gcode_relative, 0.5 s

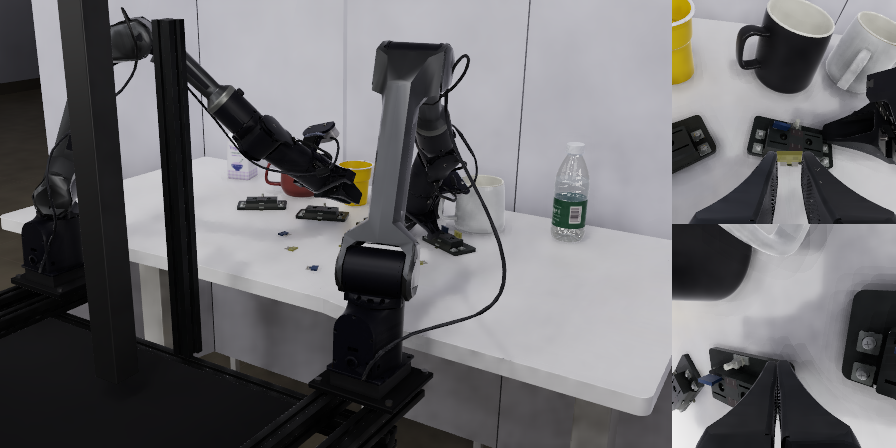R 429 -109 19, 38 47 -79, -32 -74 -59, 0. L 381 -22 72, 73 -34 -59, -23 -94 25, 16. Camera -826 -796 500, 79 53 -32, 56 -83 0

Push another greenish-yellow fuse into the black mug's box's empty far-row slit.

T2 G91 G1 X19.4 Y-35.7 Z-17.4 A6.5 B-5.6 C-1.8 S0.0
